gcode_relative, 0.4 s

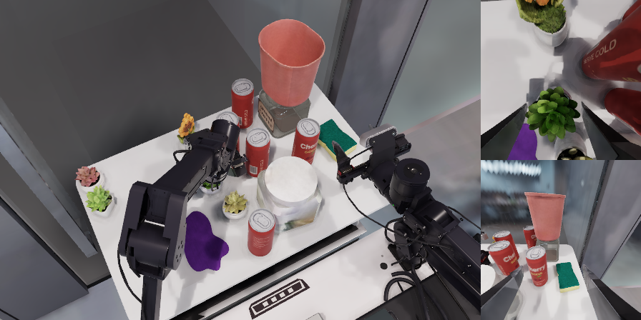R 244 -304 186, 99 -7 -14, -6 -100 6, 87. L 381 -7 45, 37 -1 -93, -5 -100 -1, 87. Camera -153 191 1035, 47 -25 -85, -47 -88 0

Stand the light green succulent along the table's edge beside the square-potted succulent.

T2 G91 G1 X0.8 Y0.1 Z-13.6 A-0.2 B-1.1 C0.1 S87.2
